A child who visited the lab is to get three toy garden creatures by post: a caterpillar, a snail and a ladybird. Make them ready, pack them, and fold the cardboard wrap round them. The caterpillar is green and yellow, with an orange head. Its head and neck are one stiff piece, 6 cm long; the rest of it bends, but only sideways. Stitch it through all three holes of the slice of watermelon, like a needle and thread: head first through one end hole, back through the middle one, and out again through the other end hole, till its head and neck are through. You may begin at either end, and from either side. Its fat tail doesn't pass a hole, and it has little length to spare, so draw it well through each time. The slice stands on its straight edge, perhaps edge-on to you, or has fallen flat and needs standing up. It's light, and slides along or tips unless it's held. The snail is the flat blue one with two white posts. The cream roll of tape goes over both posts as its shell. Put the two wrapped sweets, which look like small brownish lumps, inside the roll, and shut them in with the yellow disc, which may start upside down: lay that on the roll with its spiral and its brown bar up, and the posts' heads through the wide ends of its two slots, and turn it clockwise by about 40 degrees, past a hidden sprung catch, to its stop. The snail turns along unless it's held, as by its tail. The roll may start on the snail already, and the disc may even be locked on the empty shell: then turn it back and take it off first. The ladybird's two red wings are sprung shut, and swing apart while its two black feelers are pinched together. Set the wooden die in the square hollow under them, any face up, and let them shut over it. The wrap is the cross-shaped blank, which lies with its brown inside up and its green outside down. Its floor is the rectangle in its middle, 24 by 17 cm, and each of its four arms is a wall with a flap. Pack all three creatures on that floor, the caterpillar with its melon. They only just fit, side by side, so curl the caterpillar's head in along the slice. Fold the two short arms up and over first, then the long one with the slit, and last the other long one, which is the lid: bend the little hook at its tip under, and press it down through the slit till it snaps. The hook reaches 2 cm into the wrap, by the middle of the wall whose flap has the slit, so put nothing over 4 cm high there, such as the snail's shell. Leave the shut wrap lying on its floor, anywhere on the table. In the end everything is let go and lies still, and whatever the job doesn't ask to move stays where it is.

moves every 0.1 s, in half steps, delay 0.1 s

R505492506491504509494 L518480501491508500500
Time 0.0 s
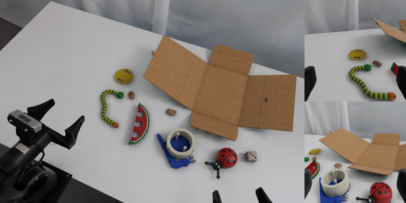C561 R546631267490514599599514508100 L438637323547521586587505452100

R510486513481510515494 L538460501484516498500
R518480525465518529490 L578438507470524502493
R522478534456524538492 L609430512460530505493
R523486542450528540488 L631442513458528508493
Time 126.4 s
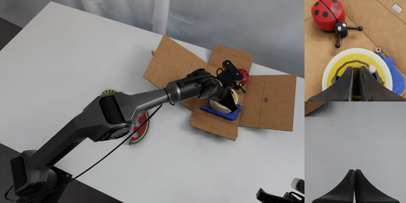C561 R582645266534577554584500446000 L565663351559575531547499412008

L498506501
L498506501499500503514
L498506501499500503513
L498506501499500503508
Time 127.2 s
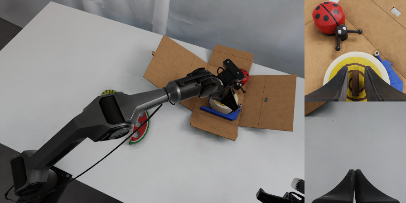C561 R582645266534577554584500446000 L566662352560574531547499412019

L490490498497500508500
L473474494496502511500
L459460492496506515500
L413482478494518527493
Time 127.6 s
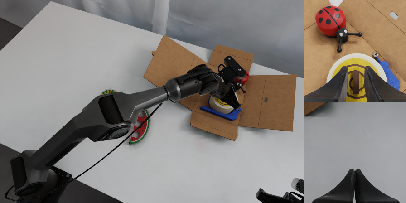C561 R582645266534577554584500446000 L565657351559575531547500412019

L373508467492528536493
L348532459491534544493
L342538457491536544500
L341536453491536544500
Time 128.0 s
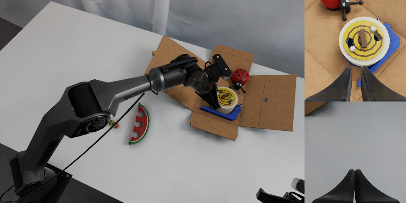C561 R582645266534577554584500446000 L546655347548585522534505406010

L339534450491536544500
L338532448489538544495
L338532448489538544495
L336532447487538545500
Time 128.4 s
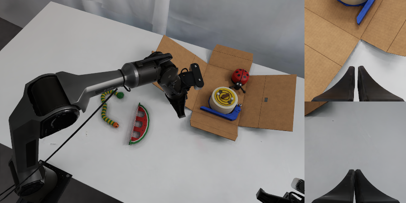C561 R582645266534577554584500446000 L520658340532594512513508401002

L334532448487538545500
L352528453490534542500
L370526460490530537500
L400520468492522530500
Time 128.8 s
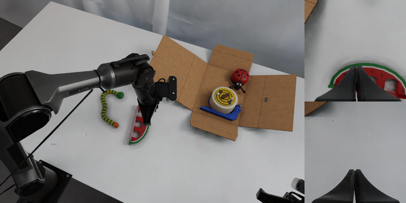C561 R582645266534577554584500446000 L495660333512599503491504401000

L420518474494516525500
L443514480493512519500
L455512483493508514500
L467510486492506512500
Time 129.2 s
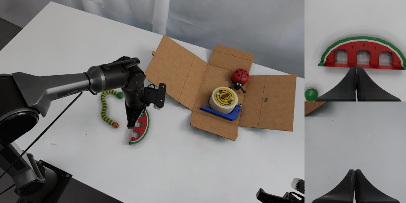C561 R582645266534577554584500446000 L487661331505600502484503401000

L475510487493504510500
L477510488493502510500
L479510488493502510500
L480510489493502510500
L479510488493502510500
L481510487493502508500
L481510487493502508500
L482510489493502508500
L480510489493502510500
L480510489493502510500
L482510489493502508500
L482510489493502508500
L482510489493502508500
L482510489493502510500
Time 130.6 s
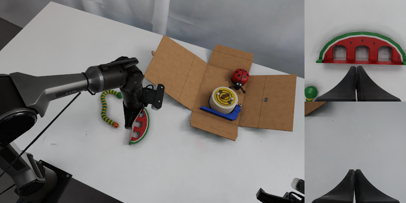C561 R582645266534577554584500446000 L486661331504600502483503402000

L482510489493502510500
L477526484492502510500
L474544481490502511500
L474554481492502510500
L478560486493502510500
L482554489493502510500
L484548490493502508500
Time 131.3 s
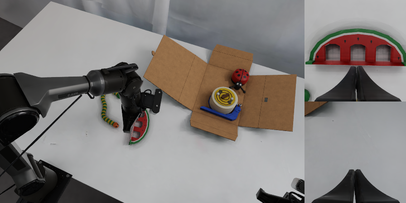C561 R582645266534577554584500446000 L484667330503600501483502402000

L484542490493502508500
L486542489493502508500
L484534490493502510500
L483526488493502510500
